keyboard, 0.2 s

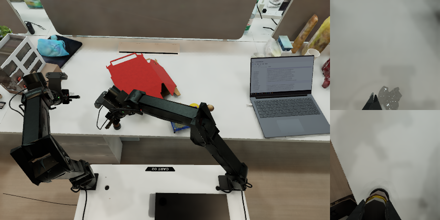R -221 764 441, -51 82 25, 44 0 90, 22. L -417 707 506, 1 77 64, 100 0 -1, 0. Camera 869, 1 85 53, 100 -2 0

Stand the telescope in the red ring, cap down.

R> d1 f3 s1 x13
